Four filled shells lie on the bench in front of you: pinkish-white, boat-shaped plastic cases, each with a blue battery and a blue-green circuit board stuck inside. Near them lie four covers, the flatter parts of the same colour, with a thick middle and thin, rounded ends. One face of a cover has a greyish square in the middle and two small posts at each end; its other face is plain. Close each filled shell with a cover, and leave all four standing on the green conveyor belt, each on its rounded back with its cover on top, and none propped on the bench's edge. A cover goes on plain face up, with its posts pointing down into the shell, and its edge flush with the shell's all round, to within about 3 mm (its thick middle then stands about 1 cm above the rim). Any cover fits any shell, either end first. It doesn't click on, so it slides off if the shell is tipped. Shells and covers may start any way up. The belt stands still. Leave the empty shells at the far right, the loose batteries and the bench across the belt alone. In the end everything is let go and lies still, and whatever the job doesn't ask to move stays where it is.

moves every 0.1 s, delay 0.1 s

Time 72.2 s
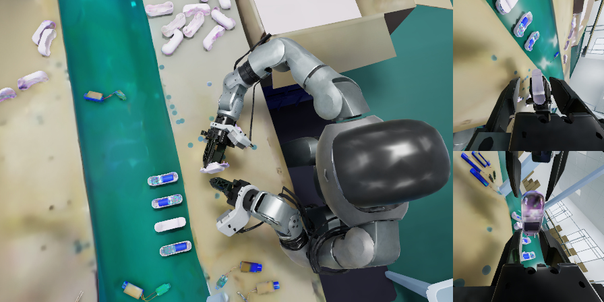C578 R489691278469510405439421512025e531659341 L495685269434566535444425536049e547688229

L514494512512497497500
L510496508508498498500
L509497507507498498500
L508497507507498498500
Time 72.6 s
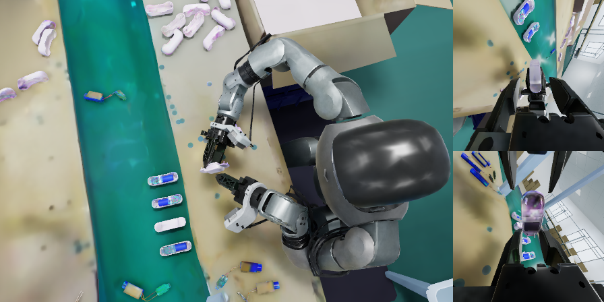C578 R489691278469510405439421512025e531659341 L499683272434563541441423524049e547687228

L507497507506498499500
L507498506506498499500
L507498506505498499500
L507498506506498499500e495496497
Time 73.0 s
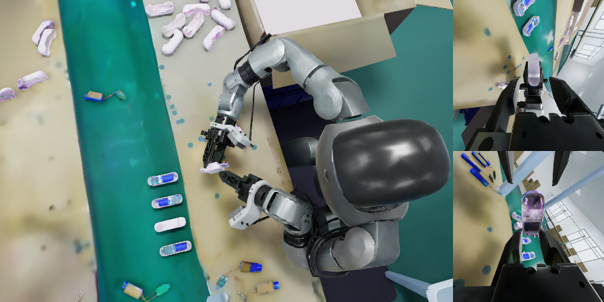C578 R489691278469510405439421512025e531659341 L501681274434560544440422516049e546687228

L506498505504499499500
L504500503
L502501502
L501502501
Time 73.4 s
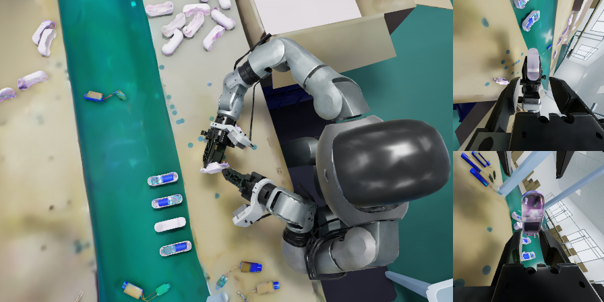C578 R489691278469510405439421512025e531659341 L502680275434558547439421512049e544686227

hold
hold
hold
hold
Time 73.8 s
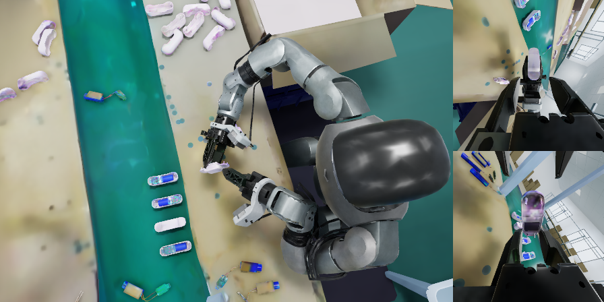C578 R489691278469510405439421512025e531659341 L503680276434558547439422512049e544685227

hold
L492506502
L483512504500500501500
L482515508
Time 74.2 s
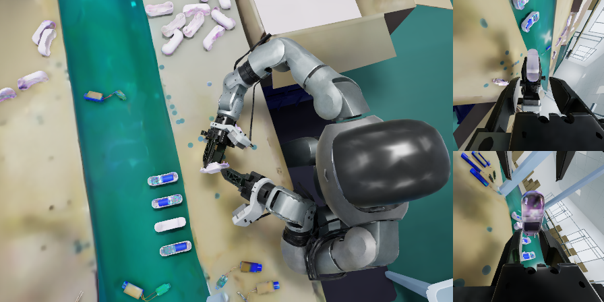C578 R489691278469510405439421512025e531659341 L501681276432558546440421512049e544686227

L484514509
L488511508
L491509507e507506509
L495505504501501499488e508507509
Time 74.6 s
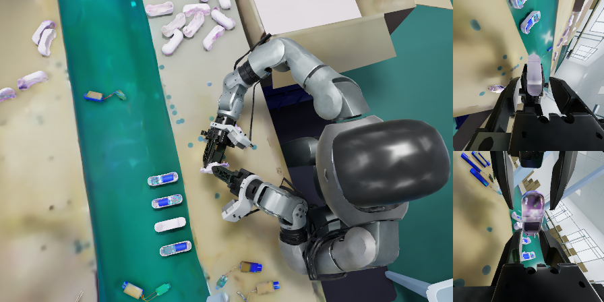C578 R489691278469510405439421512025e531659341 L496686278433558546440421512049e544686227

L496502501500500500488
L497499499500500501460
L498499500500500501462
L499499500501500501476
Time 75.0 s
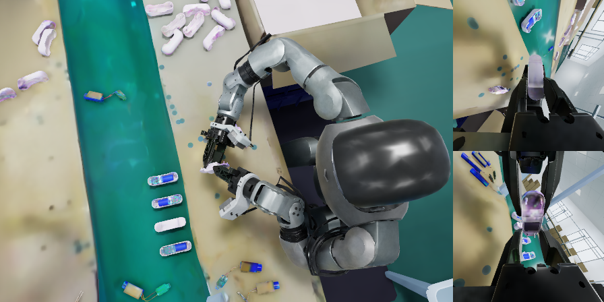C578 R489691278469510405439421512025e531659341 L495687279433559546440421513025e546687229

L499499500501500500476
L499499500501500500476
R500500500500500500516
R500501500500500500516
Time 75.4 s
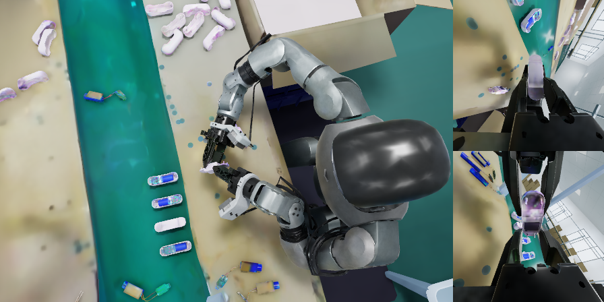C578 R489691278469510405439421512026e531659341 L495687279433558546440421513025e546687229

R500500500500500500513
hold
hold
hold
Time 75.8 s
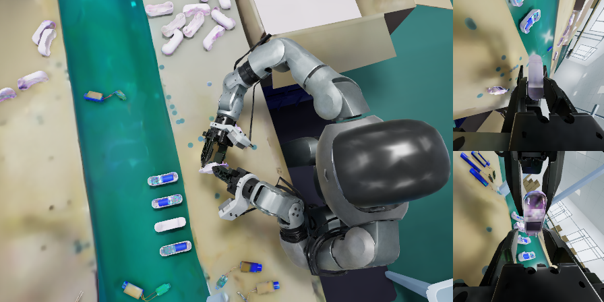C578 R489691278469510405439422512039e531659341 L494687279433558546440421512025e546687228

hold
R506500514502500499500 L496504492492502502490
R511500527504500498500 L492508485484504503490
R515503529510500494500 L489510480478505505490e495494488
R516506522515499491500 L488511480478505504490e497495491
R516509517519500489500 L486510479477505505490
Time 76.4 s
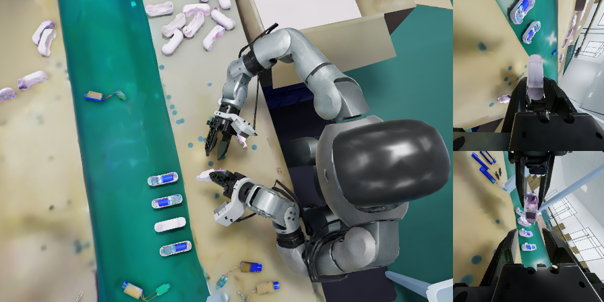C578 R493692287469520407437423505039e534654345 L492689274433564539443423529025e544685225

R515511514519501488500 L485509477477505506490
R514511511520501488500 L486509477477505506490
R513512511520501487500 L487510479477506505490
R513513511520501487500 L488510481477507505490e498496494
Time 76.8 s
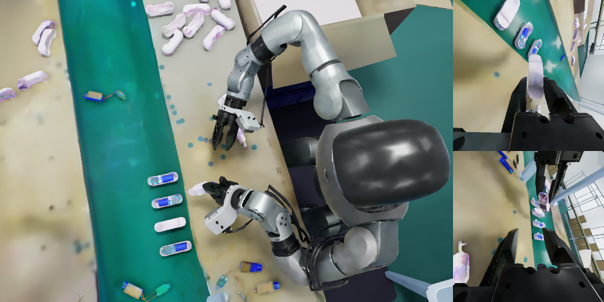C578 R497694292473545415427433487039e538643348 L487693266431568525450431553025e542682221

R513513512520501487500 L487510480477506505490e500498496
R513513513521501488500 L485508477477505506490
R513513514521502488500 L484508475476504506490
R514513514521502487500 L485508476477505506490
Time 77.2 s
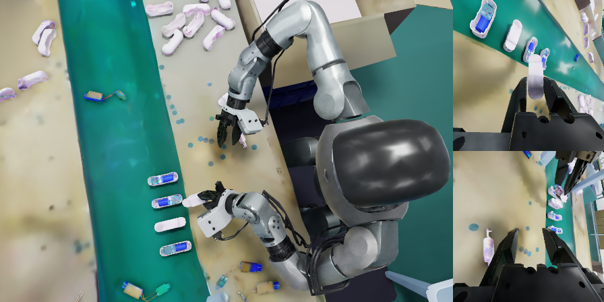C578 R502698296481568429419448472039e540637348 L483697259430570511459446574025e541680218

R514513515521501487500 L486509478477506505490
R513512515522501488500 L486508477477506506490e499496496
R512511515522501489500 L485508478476505506490e499498498
R511510515521502489500 L486507478478505506490
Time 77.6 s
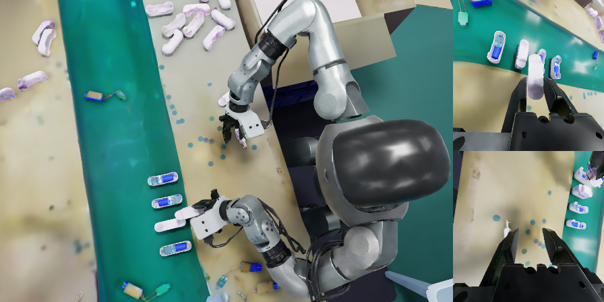C578 R506702300492586449413469461039e540635348 L479701252426567498467467588025e540677215

R510509513518502490500 L487505480481504505490
R508507510514501492500 L489504484484503504490
R505505507509501496500 L492501490490502503490
R503504506507500497500 L493500490491501503490
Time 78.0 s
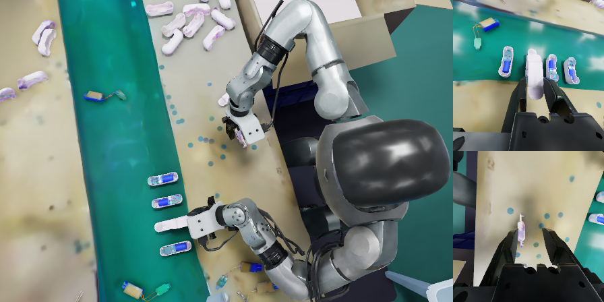C578 R510704304502594467410487458039e537636347 L476704246423563489473484595025e540677215

R503504506507500497500 L493499491492502503490
R502503505507500497500 L493499490491501504490
R503504506507500497500 L493499490492501503490
R503504505507500497500 L493499491492501503490
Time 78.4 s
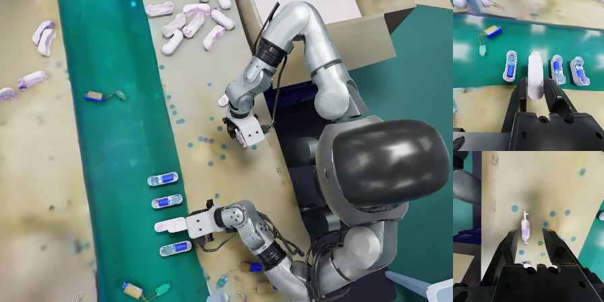C578 R511705305506596473410494458039e536637347 L474705244422561485476492597025e539676215

R503504506507499497500 L493499491492501503490
R502503505506499498500 L494498491493501503490
R501502504504500499500 L495497493496501503490
R500502502 L496496496498500502490
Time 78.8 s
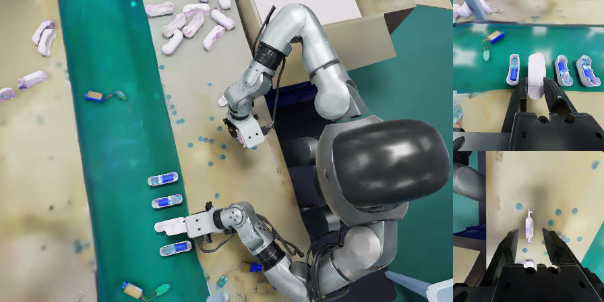C578 R512706307509598480410500457039e535637346 L473706242421558482477499597025e539676214

R500502501 L497495497
R500501501 L497496497
L497495498
L497496498
